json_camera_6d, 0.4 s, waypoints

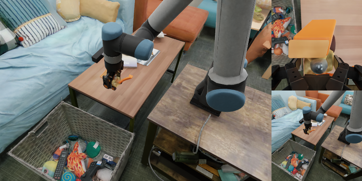R -107 -47 844, -7 59 80, 49 -68 55, 68. Camera 725, 7 -70 -71
{"arm": {"position": [-0.107, -0.047, 0.844], "rotation": [-0.870, -0.431, 0.241, 0.488, -0.681, 0.545], "gripper": 0.068}}

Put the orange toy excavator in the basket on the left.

{"arm": {"position": [-0.235, 0.069, 0.731], "rotation": [-0.899, -0.395, 0.188, 0.431, -0.727, 0.534], "gripper": 0.029}}
